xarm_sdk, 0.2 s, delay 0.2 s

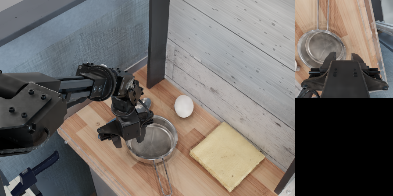R 263 108 47, 2 1 -100, -94 34 -2, 29. Camera 42 -194 645, 41 46 -79, 75 -66 0
arm.set_servo_cartesian([262.9, 108.2, 47.3, -179.1, 1.0, -109.7])
arm.set_gripper_position(480)

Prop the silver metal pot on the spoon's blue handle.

arm.set_servo_cartesian([262.2, 108.4, 33.1, -179.6, 0.5, -109.8])
arm.set_gripper_position(463)
